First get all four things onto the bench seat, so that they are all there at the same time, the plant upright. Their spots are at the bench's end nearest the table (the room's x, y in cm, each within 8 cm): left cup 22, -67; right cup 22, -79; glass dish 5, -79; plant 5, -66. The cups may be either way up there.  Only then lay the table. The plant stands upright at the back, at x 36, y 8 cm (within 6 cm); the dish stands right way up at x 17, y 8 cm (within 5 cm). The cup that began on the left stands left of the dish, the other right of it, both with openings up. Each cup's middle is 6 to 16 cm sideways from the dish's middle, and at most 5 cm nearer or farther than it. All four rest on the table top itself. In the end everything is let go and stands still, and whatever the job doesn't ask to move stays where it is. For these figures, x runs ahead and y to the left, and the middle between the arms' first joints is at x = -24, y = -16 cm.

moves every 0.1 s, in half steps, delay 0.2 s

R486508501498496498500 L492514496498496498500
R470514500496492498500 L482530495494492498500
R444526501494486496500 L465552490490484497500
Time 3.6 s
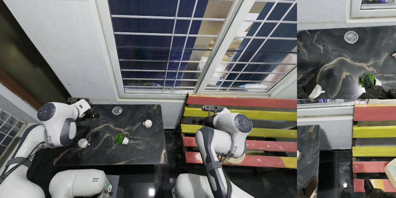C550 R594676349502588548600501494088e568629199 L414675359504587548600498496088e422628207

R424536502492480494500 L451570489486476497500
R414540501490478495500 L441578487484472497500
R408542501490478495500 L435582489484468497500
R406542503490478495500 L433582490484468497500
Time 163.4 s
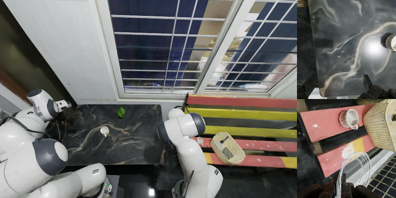C550 R604785350559578480574437475009e544628315 L355712361500600500600500497087e418600267

R423436484504466500491
R431440484504468500491e518436419
R427438484502468500491
R425438484502468500491
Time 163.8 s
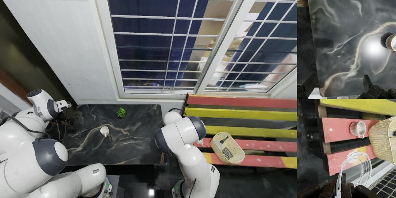C550 R590778352562578495578438492009e540621304 L355712361500600500600500497087e418600267

R433440486502470498491
R429440486502468498491
R427442484502466498491
R433446486502468498491
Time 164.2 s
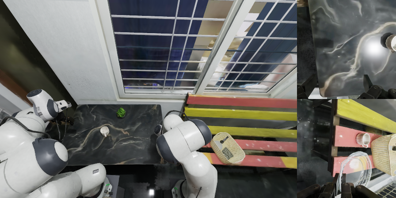C550 R579773353562578506578438504009e541616297 L355712361500600500600500497087e418600267

R431444486502468500491
R431444488502466500491
R437448487502470500491
R433448486502468500491
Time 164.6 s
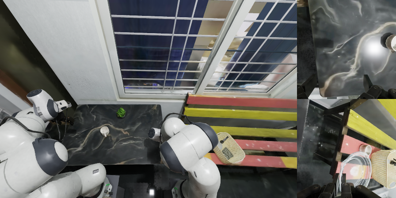C550 R565767354560578519575437521009e544611289 L355712361500600500600500497087e418600267

R427450486502464498491
R433456486502466498491
R427462488500462498491
R423466490500460498491
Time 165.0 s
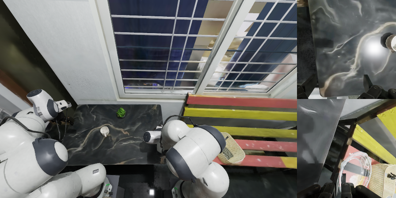C550 R555762355556578529571437531009e548609285 L355712361500600500600500497087e418600267

R435472491500464496491
R430474494500462496491
R424478498502458496491
R430478504502462496491
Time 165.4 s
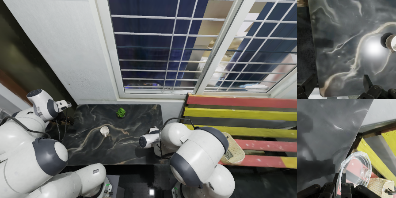C550 R541760355549578540563437546009e549607281 L355712361500600500600500497087e418600267

R422480506502462498491
R414482509502458498491
R422484508502462500491
R418486508502460498491
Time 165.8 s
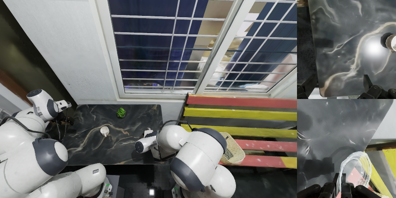C550 R530758355541577549552436557009e548607280 L355712361500600500600500497087e418600267

R414488509502458498491
R422490510502462498491
R418492510502462498491
R413496513502458496491
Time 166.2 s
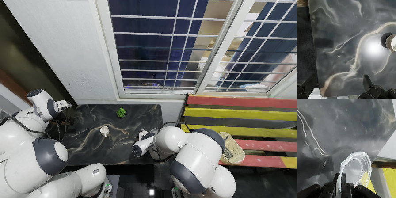C550 R519757356531577555542436565009e547607279 L355712361500600500600500497087e418600267

R423498512504462496491
R417498514504460496491e474512505
R411498515504458496491e472514507
R421498514502464496491
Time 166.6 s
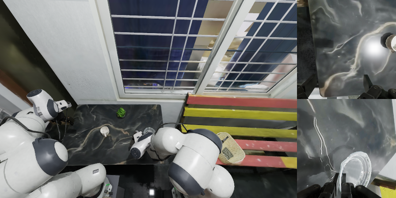C550 R507756356520577561529436572009e545608278 L355712361500600500600500497087e418600267

R419498516502462496491
R415498519502460496491
R425500518502464498491
R419500516502462498491
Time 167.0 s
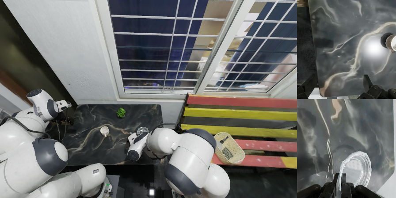C550 R494755357509576564514436575009e542609279 L355712361500600500600500497087e418600267

R413500517502458498491
R423498516502462498491
R417498518502462498491
R413498519504460496491
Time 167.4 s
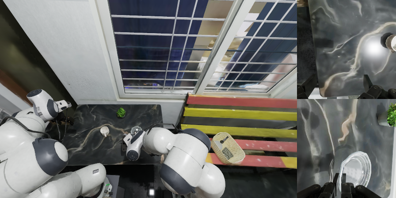C550 R482755358496576565499435576009e538611280 L355712361500600500600500497087e418600267

R421498516504462498491
R415498517502460498491
R409498517502460498491
R419498516502464498491
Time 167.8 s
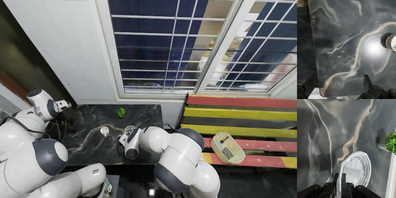C550 R470755359484576563483435574009e534614281 L355712361500600500600500497087e418600267

R413500517502462498491e472530532
R413504515502462498491e472534538
R425506514502468500491
R443520515502476500491
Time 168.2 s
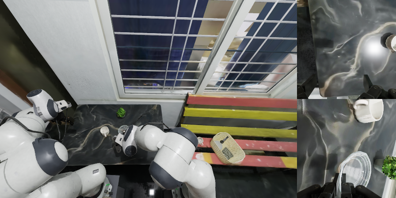C550 R458754360473576559469435569009e530617284 L355712361500600500600500497087e418600267

R459532512500482500491
R468540508500488500491
R472538505498492502491
R476528505498494502491
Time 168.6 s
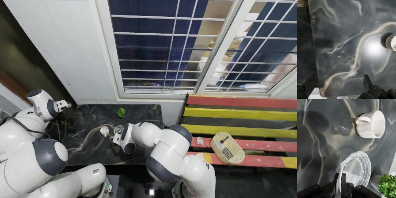C550 R450757361466576556459434564009e527621288 L355712361500600500600500497087e418600267

R482522505
R486516507
R490514505
R492514504
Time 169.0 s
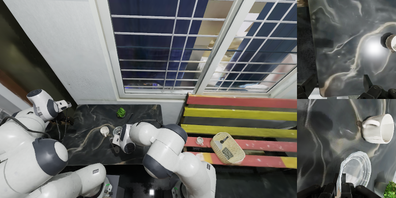C550 R448762361464576554457435563009e524625291 L355712361500600500600500497087e418600267

R492516504
R494514506
R492508508
R492502508
